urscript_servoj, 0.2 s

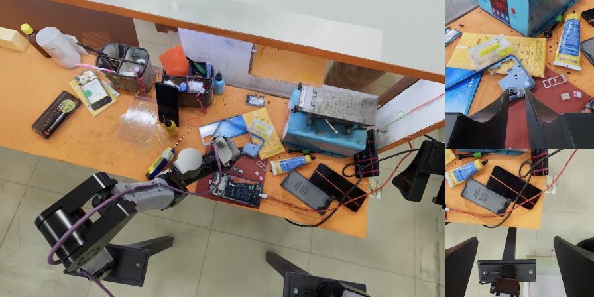R joints -12 84 111 -86 -6 -9, 275 -356 326, 51 0 -86, -1 -100 0, 87. L joints -38 114 42 61 15 4, 358 -21 74, 59 -79 -19, -80 -59 -1, 17. Camera 154 1 774, 28 4 -96, 15 -99 0
servoj([-0.2012, 1.4711, 1.9379, -1.5087, -0.0986, -0.1635]) # right
rq_move(0) # right
servoj([-0.6590, 1.9826, 0.7282, 1.0585, 0.2649, 0.0707]) # left
rq_move(204) # left

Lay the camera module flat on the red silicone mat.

servoj([-0.6547, 2.0431, 0.7018, 1.0481, 0.2590, 0.0853]) # left
rq_move(224) # left
